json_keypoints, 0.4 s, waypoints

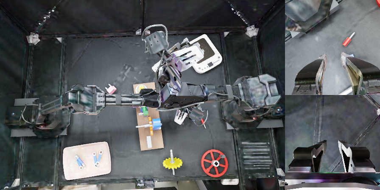R 149 -110 449, 85 -29 -44, -11 72 -68, 23. L -11 -230 93, -12 -75 -64, -86 41 -31, 23. Camera -158 24 1053, 23 -1 -97, -4 -100 0
{"right": {"points": [47.4, -75.8, 502.5, 151.7, -125.6, 463.9, 146.9, -94.5, 434.6]}, "left": {"points": [3.5, -139.4, 170.7, -30.1, -221.0, 86.5, 7.1, -238.9, 100.2]}}

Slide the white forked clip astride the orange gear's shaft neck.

{"right": {"points": [47.3, -75.9, 502.5, 151.7, -126.0, 464.2, 146.9, -94.2, 434.4]}, "left": {"points": [-4.1, -136.0, 147.3, -39.8, -214.2, 60.9, -3.4, -233.5, 74.0]}}
